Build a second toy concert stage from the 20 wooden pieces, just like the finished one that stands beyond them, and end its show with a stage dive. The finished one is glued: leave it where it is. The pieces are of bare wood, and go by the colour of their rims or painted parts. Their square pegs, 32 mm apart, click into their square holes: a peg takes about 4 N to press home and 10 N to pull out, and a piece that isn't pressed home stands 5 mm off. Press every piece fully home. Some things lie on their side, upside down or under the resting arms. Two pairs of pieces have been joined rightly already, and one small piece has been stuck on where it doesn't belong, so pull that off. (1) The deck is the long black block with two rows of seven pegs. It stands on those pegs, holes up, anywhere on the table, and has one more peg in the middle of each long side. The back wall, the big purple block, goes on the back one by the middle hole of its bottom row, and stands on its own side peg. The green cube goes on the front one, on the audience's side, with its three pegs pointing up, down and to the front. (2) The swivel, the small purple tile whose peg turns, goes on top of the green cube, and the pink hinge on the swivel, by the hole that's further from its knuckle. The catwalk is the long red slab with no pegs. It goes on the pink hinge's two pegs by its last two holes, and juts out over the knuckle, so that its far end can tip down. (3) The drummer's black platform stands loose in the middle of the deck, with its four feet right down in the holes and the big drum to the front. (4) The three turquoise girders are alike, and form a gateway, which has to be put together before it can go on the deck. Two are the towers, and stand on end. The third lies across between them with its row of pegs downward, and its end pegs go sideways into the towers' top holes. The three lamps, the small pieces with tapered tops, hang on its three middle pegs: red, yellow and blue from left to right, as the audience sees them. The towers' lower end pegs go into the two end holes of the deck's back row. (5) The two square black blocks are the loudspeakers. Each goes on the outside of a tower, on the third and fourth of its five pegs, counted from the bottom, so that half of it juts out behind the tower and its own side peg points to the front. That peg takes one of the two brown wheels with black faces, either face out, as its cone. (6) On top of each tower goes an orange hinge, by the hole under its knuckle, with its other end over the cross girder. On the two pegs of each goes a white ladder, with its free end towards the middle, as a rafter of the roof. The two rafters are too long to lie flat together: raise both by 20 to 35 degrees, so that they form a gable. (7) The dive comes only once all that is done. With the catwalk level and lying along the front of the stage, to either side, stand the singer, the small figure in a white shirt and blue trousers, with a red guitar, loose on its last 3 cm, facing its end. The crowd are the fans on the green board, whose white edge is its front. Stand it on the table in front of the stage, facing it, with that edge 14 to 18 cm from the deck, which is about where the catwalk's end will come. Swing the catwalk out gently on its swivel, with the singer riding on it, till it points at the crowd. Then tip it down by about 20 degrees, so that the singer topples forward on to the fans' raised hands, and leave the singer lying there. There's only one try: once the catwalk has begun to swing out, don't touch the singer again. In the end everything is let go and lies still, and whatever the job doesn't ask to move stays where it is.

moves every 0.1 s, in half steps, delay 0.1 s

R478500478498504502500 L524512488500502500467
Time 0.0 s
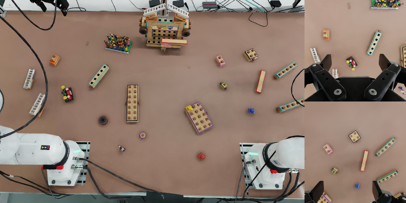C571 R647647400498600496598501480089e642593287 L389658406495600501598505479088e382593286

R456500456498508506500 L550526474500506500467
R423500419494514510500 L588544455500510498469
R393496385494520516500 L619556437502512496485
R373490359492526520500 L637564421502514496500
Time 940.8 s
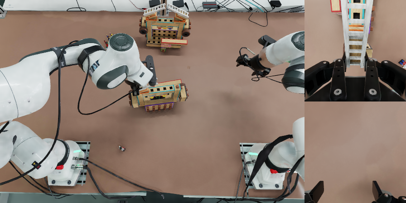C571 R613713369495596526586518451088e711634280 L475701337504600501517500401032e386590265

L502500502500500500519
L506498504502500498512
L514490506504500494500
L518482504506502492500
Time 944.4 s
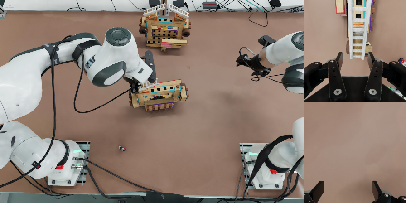C571 R613713369495596526586518451088e711634280 L475693337504600503517503401051e384590262

L500484494
L500486496
L502490496
L502496498
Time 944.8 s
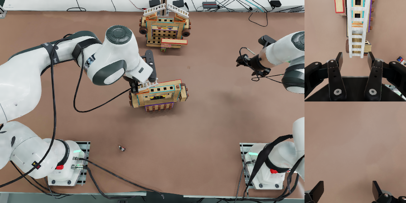C571 R613713369495596526586518451088e711634280 L475692337503600503516502401051e383590262

hold
hold
hold
hold
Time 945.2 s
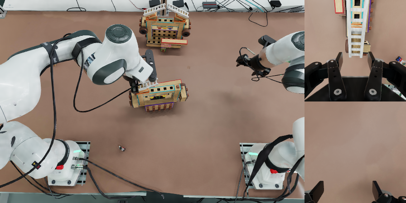C571 R613713369495596526586518451088e711634280 L475691337504600502517501401051e383590261

hold
L478490520498488500504
L456476538498476500500
L421480571498454500500
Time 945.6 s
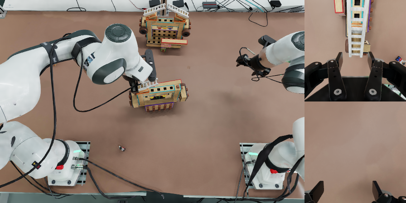C571 R613713369495596526586518451088e711634280 L473691338503600501519500402055e383590261

L397486595498434500500
L383498607498420500500
L379508609498412500500
L379514601498408502500
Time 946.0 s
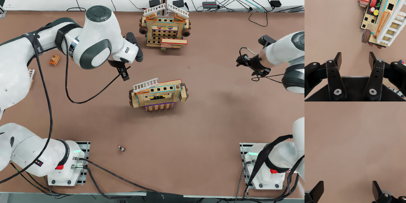C571 R613713369495596526586518451088e711634280 L459688352504600500547498412055e382590262

L383518591498406502500
L385522579498404504500
L385524571498404504500
L381524565498406506500
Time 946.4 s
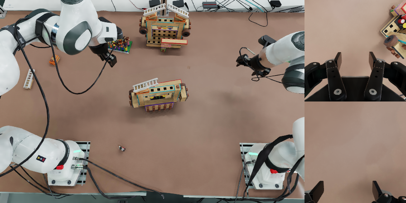C571 R613713369495596526586518451088e711634280 L440689366505600500582496443055e382590263

L380524559498406506500
L378524555498406506500
L378524551498406508500
L378524547498406508500
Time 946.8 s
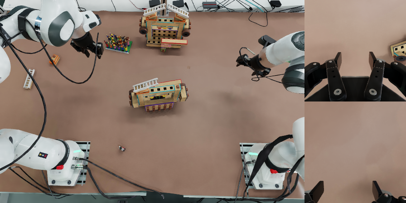C571 R613713369495596526586518451088e711634280 L422690375506600500599494487055e381590265

L378524545498406508500
L378524539500406510500
L376524537500406510500
L376522529500408510500
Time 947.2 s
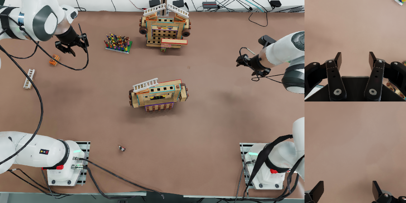C571 R613713369495596526586518451088e711634280 L402692380506600499591495540055e380590266

L374522523500408510500
L372524517500408510500
L370524511498406510500
L370526507498406510500
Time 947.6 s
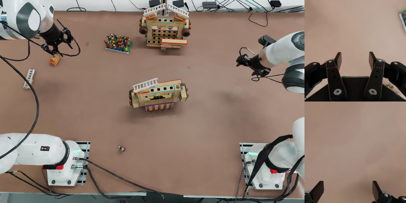C571 R613713369495596526586518451088e711634280 L387693382506600500567496574055e380590267

L368526505498406512500
L368526503498406512500
L368526499498408512500
L368526491498408510500
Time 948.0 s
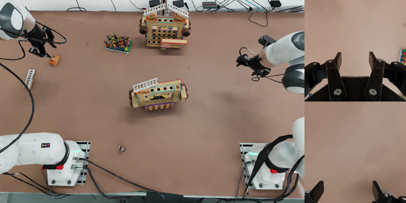C571 R613713369495596526586518451088e711634280 L368694382506600500525499597055e378590268

L368526487498408510500
L366524477496406510500
L366524469496406512500
L364524463496406512500
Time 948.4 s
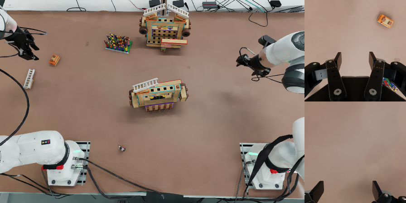C571 R613713369495596526586518451088e711634280 L347695378506600500472501596055e377590269

L362526459496408512500
L362532457496408510500
L362538457496408510500
L372564465496406510500
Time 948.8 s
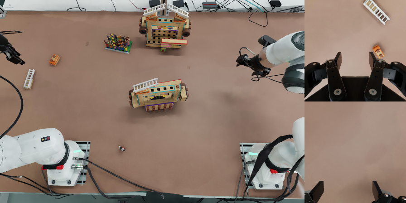C571 R613713369495596526586518451088e711634280 L329697372505600501436502577055e375590269

L382586473494406510500
L402624487494410510500
L418656497492412510500
L432676505494426508500
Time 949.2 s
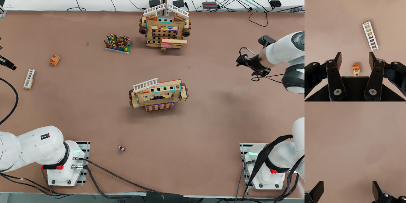C571 R613713369495596526586518451088e711634280 L313707368503600502408502538055e371591275

L440686512494440506500
L450674512496462504500
L458656512498476504500
L464634514498486504500
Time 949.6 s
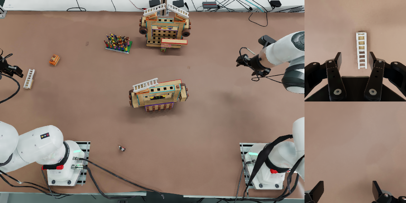C571 R613713369495596526586518451088e711634280 L305732368501600500401501512055e363596291

L466616516500490504500
L474576518500494502500
L482546516
L490520514
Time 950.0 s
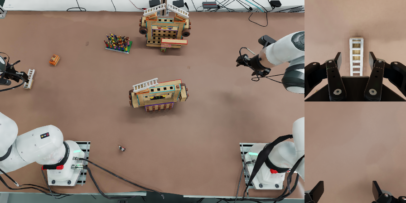C571 R613713369495596526586518451088e711634280 L301748368501600499400501507055e358602302

L494508512
L496504510
L498506508
L500506506
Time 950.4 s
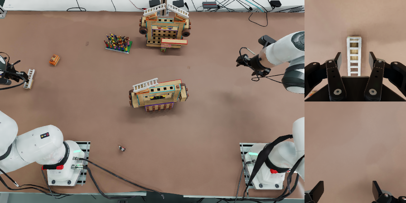C571 R613713369495596526586518451088e711634280 L300749369500600499400500507055e357603303

L500508504
L500508502
L500506502
L500504500
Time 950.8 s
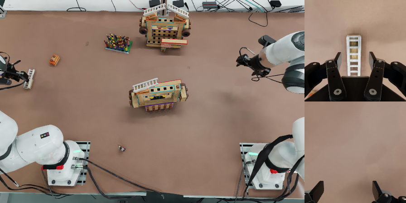C571 R613713369495596526586518451088e711634280 L300750370500600500400500507055e356603304

hold
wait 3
L500516500
L500532500
L500548500
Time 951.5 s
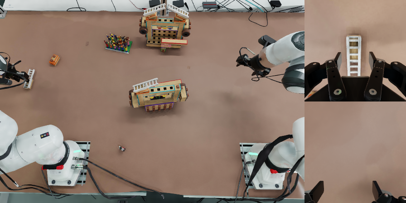C571 R613713369495596526586518451088e711634280 L300750370500600500400500507055e356604305

L500556500
L500550500
L498540502
L498522502
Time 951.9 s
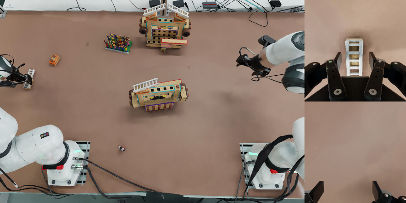C571 R613713369495596526586518451088e711634280 L300759369500600500400500507055e354607308

L498510502
hold
hold
hold
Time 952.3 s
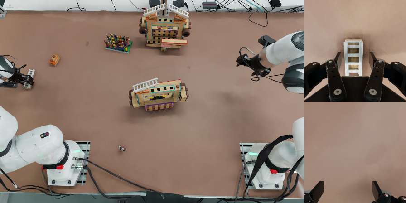C571 R613713369495596526586518451088e711634280 L300760370500600500400500507055e353609310

hold
L500498500500500500460
L500498500500500500460
L500498500500500500460
L500498500500500500462
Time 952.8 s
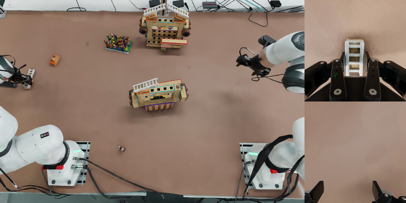C571 R613713369495596526586518451088e711634280 L300760370500600500400500507032e353609310

L500498500500500500468
L500498500500500500468
L500498500500500500468
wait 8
L502470500
L504442502
L518398516500502500490
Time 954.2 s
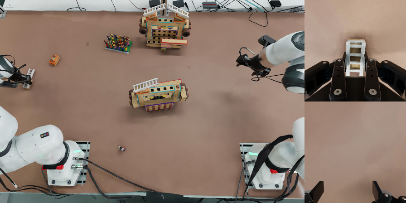C571 R613713369495596526586518451088e711634280 L300759370500600500400500507032e354608309

L532362526500506502490
L566372559502514506490
L591396585502518508490
L611442605502520510490
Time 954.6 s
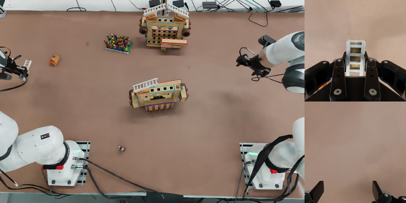C571 R613713369495596526586518451088e711634280 L305742378500600504401500512032e360602303

L617480615502520512490
L611504619500520512490
L601512623500518512490
L575532609502514512490
